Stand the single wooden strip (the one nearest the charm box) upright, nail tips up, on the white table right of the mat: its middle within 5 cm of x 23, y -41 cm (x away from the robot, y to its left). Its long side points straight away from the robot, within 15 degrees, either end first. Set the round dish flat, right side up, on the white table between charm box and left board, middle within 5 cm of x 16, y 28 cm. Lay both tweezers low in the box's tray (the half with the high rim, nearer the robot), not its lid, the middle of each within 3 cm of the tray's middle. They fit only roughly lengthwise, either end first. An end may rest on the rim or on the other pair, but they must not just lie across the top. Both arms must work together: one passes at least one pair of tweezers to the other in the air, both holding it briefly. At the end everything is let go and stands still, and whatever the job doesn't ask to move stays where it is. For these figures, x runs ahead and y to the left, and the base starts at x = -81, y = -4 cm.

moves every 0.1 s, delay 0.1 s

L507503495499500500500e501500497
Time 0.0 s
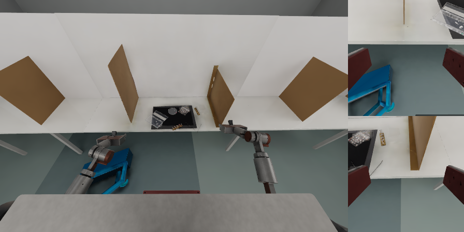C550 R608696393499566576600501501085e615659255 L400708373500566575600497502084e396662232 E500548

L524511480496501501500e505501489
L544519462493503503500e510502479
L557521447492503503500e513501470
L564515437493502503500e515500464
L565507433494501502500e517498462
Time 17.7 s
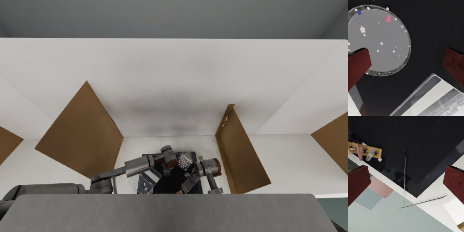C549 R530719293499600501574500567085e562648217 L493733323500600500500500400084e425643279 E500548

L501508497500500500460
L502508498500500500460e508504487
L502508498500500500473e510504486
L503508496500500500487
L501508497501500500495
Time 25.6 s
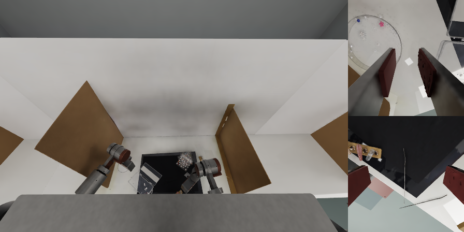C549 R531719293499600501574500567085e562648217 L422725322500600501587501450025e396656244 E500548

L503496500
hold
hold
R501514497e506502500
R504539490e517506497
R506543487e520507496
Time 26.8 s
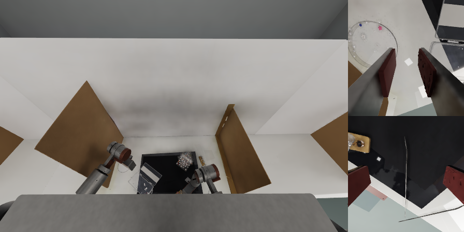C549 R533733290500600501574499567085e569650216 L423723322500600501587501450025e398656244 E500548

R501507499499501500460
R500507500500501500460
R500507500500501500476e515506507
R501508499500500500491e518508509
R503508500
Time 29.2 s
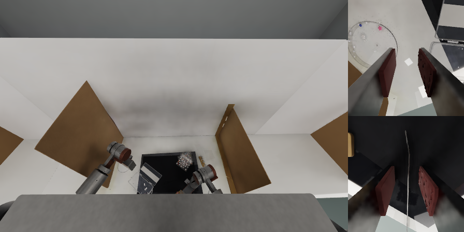C549 R532742289499600501575500566027e578654222 L423723322500600501587501450025e398656244 E500548

hold
R500500500
R500500500500500500474
R500500500500500500474
R500500500500500500493
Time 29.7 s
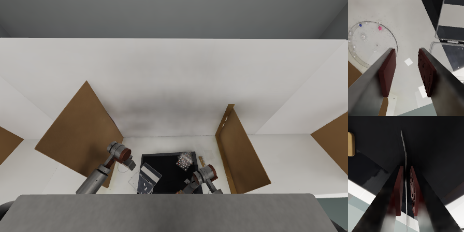C549 R532741289499600501575500566006e578654222 L423723322500600501587501450025e398656244 E500548

R500500500500500500495
R500500500500500500495
R500500500500500500495
R500491500
R500482500
R493468508
R487456515e493501519
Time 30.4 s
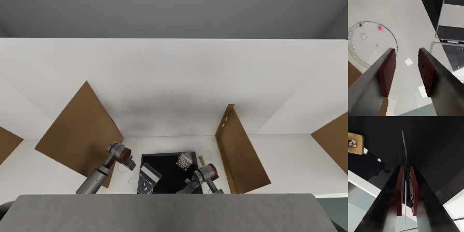C549 R532734290500600500575500566006e578654222 L423723322500600501586501450025e398656244 E500548

R491473511e498501515
R498494504
hold
hold
L512500505500504499500e502500506
L543498515502517494500e505498520
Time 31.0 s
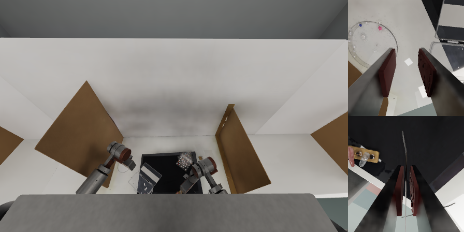C549 R529726293500600501575500566006e577654226 L424723322500600501585500448025e399655248 E500548

L578492525504532489500e508495535
L601487525505541487500e512491547
L608483519507546487500e514487553
L600482509508546489500e514483552
L582485500507541492500e514482546
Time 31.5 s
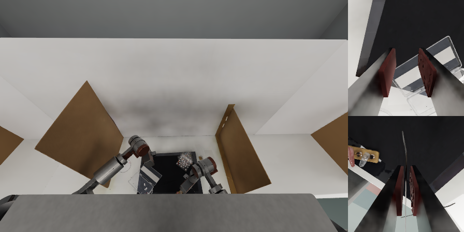C549 R529726293500600501575500566006e577654226 L475717331524597501523495403025e404651267 E500548

L558489497505531494500e512484536
L532494497503518497500e506489522
L511497500502506499500e502496509
L502499501
hold
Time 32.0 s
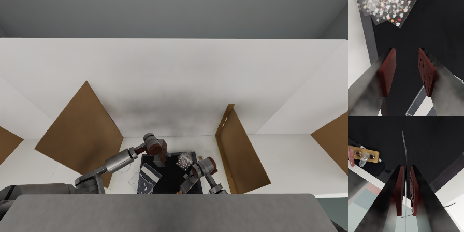C549 R529726293500600501575500566006e576654226 L492714330529596498492500400025e407646279 E500548

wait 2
Re499500500
R499500501500503500495e499500501
R498500503500506500495e499500503
R498500506500508500495e498500504
R498500507500511501495e497500505
R497501508500513501495e497500506
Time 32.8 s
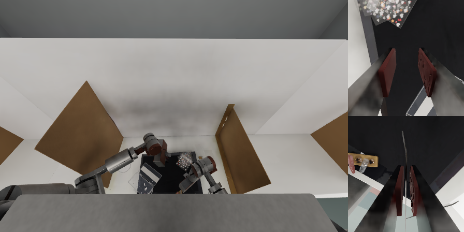C549 R529727295499600500583500556006e576654228 L492714330529596498492500400025e407646279 E500548

R497501510500515500495e496500508
R496500511500517501495e496499509
R496500512500519501495e496499509
R495500513500520501495e495499510
R494499514500521501495e494499510
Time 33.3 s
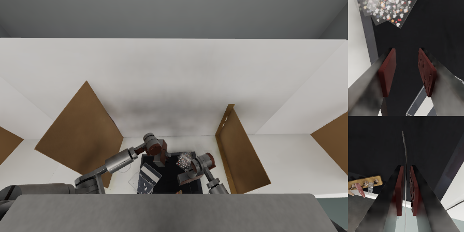C549 R527727301498600501597502523006e574653233 L492714330529596498492501400025e407646279 E500548

R494499515500523501495e494498511
R494500515500524502495e494498512
R494500515499524502495e494498512
R493499515499525501495e493497513
R493498516499526501495e493497513
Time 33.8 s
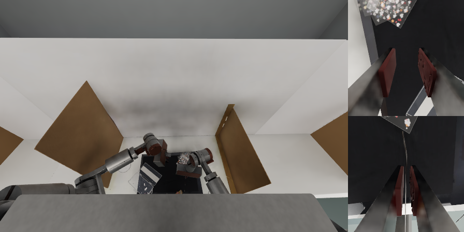C549 R524727309496600501597504475006e570652239 L492714330529596498492501400025e407646279 E500548

R493498516499526502495e494497513
R492498516499526502495e494497512
R492498515499525502495e494497513
R492497515498525502495e494496512
R491497514498525502495e493496512
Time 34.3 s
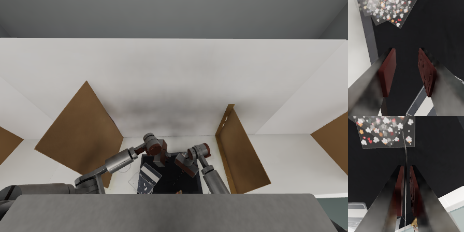C548 R520726317493600501572506431006e567651245 L492714330529596498492501400025e407646279 E500548

R491497513498524502495e494496511
R492497513498523502495e495496511
R492497513498523502495e495496510
R492497512498522502495e495496510
R492496510498520502495e495496509
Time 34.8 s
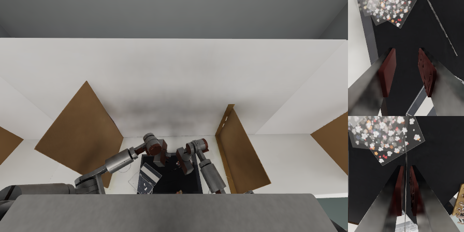C548 R516724324490599501532504406006e564648251 L492714330529596498492501400025e407646279 E500548

R493497509498518501495e495496508
R494497509498516501495e496496508
R494497508499515501495e496497507
R494498507499513501495e497497506
R495498505498510501495e497498505
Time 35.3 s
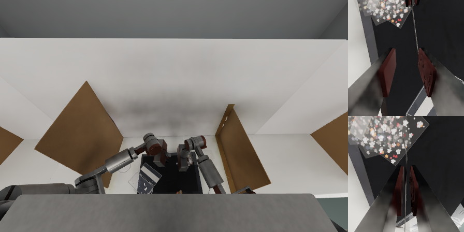C548 R512723328488599501502502400006e562647255 L492714330529596498492501400025e407646279 E500548

R497498505499508501495e498498504
R498499504500506501495e499499502
R498500501499503501495e499499501
Re499499501
hold
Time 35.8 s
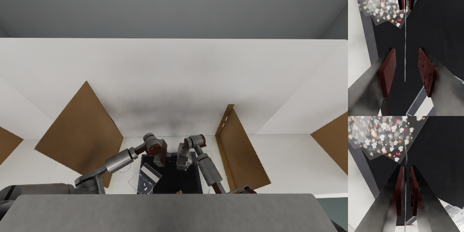C548 R511722329487599501492500400006e561646257 L492714330529596498492501400025e408646279 E500548

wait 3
L502508500e503500500
L506521501e508500500
L507523500e509500500
L504511499e505500500
L501502500
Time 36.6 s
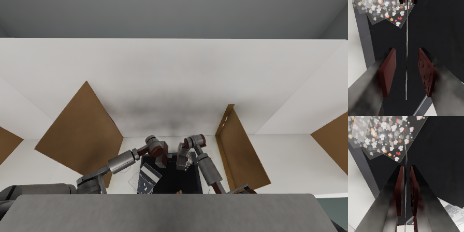C548 R511722329486599501492500400006e561646257 L494721331529596498492501400025e409646279 E500548

hold
hold
hold
L500500500500501500475
L500500500500500500475
L500500500500500500494
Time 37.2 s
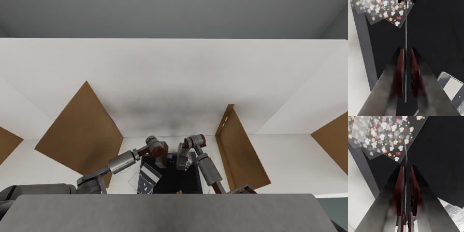C548 R511722329486599501492500400006e561646257 L494722331529596498492501400004e410646279 E500548

hold
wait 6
R500500500500500500520
R500500500500500500520
R500500500500500500508
hold
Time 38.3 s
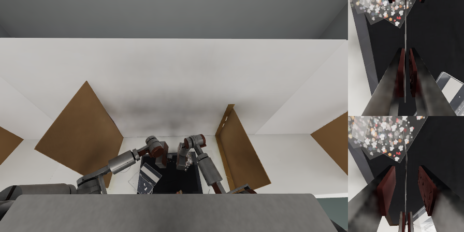C548 R511722329486599501492500400025e561646256 L494722331529596498491501400004e410646279 E500548

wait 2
R508493500
R515486499
R523479498
R529473497e527510500
R518485498e522507504
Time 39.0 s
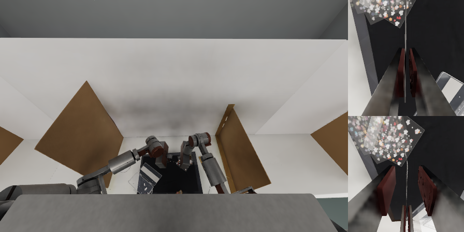C549 R519713328486599501492500400025e564648255 L494722331529596498491501400004e410646279 E500548

R506498501
hold
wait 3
L498500498e500502497
L493500492498502498496e497506488
L487500484497504496496e494512476
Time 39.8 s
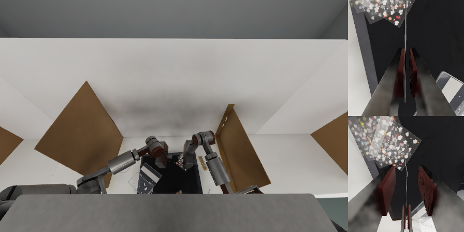C548 R521712329486599501492500400025e569649256 L493722329530595497489500401004e409647275 E500548

L479500478497504494496e491516464
L468501473497505493496e489518454
L456502470497505494496e488517447
L447504467498505495496e488514443
L440505464500504496496e487510441
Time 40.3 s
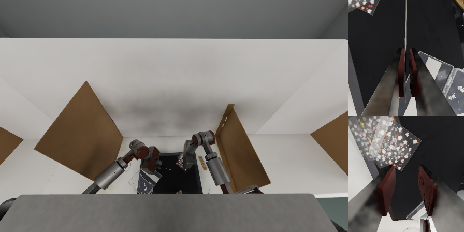C549 R521712329486599501492500400025e569649256 L474721316541591489478498402004e404654253 E500548

L437506462500503498496e488506442
L438505462500504500496e490502448
L445503466501503501496e492500456
L457501472501502501496e494498466
L475501482e497499480
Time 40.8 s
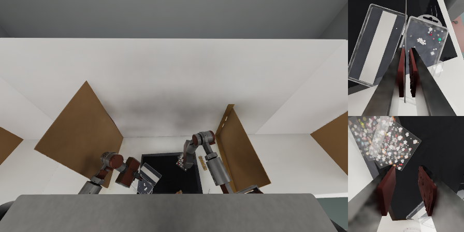C549 R521712329486599501492500400025e569649256 L444722298541590489471501404004e399656229 E500548

L491501493e499499493
L499500498
hold
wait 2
L497505501
L494510503
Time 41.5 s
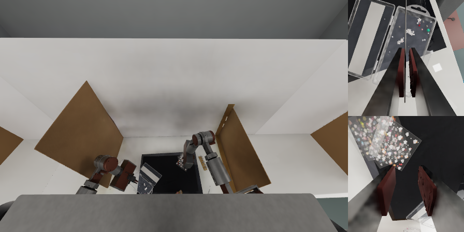C549 R521712329486599501492500400025e569649256 L441723296541591489471501404004e398656225 E500548

L493511504500501500496
L494510504
L494510504
L493511503
L495511502500501500496
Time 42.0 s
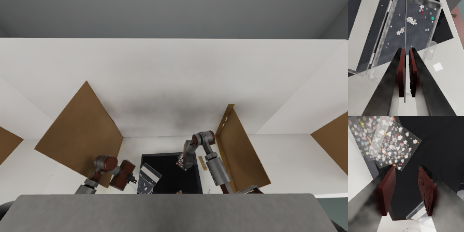C549 R521712329486599501492500400025e569649256 L437729298541591488470501405004e396656227 E500548

L497511502
L499511501
L500511500
L500511500
L500512500
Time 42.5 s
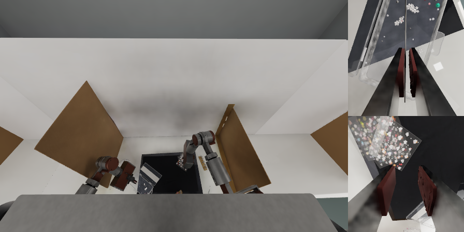C549 R521712329486599501492500400025e569649256 L437735298541591488469501405004e395656228 E500548

L500510500
L500507500
L500505500
L500504501
L500502500499501500514
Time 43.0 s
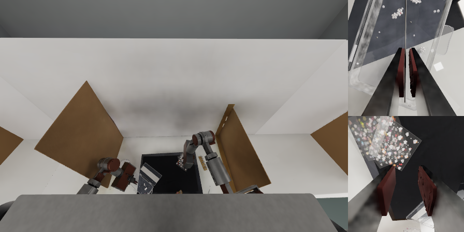C549 R521712329486599501492500400025e569649256 L437739298541591488469501405004e395656228 E500548

L500501500499501500508
hold
hold
hold
hold
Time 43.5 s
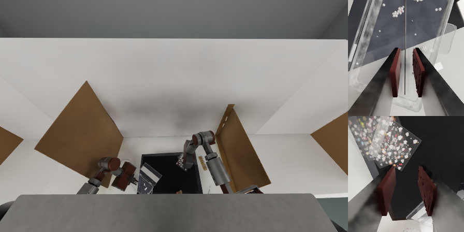C549 R521712329486599501492500400025e569649256 L437739299541590487469500405013e395656229 E500548

hold
L500491500
L500482500
L502474501500500500513
L504469502500500500513
L510468503
L515468505
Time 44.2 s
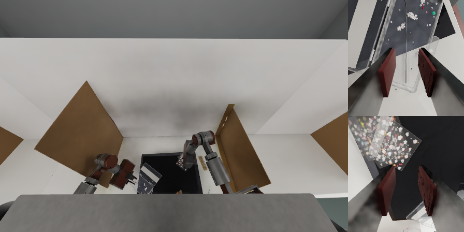C549 R521712329486599501492500400025e569649256 L438725299540591486469499405025e396656229 E500548

L510482503
L503497501
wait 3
R501501499e500501498
R502502497501498500500e500501495
R504504495501495500500e501502492
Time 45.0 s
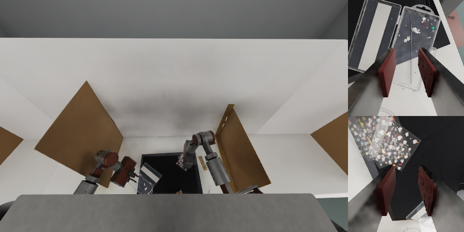C549 R521713328486599501493500400025e569650255 L441720300540591487469500405025e398656230 E500548

R507506492501492500500e501503489
R510508490502490500500e502504485
R512510488502488500500e502504482
R514511485502487499500e502504480
R516511484502486499500e502504478
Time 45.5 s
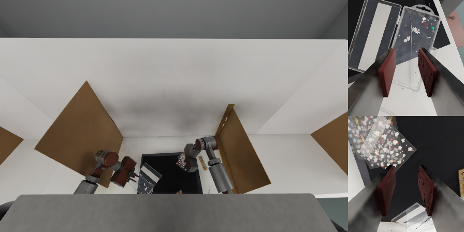C549 R526717323486599502515504401025e570651247 L441720300540591487469500405025e398656230 E500548

R519512482502484499500e502503476
R521513480502484499500e503503474
R522513479502483498500e503502473
R525513478502482498500e503501473
R526512477502482498500e503500472
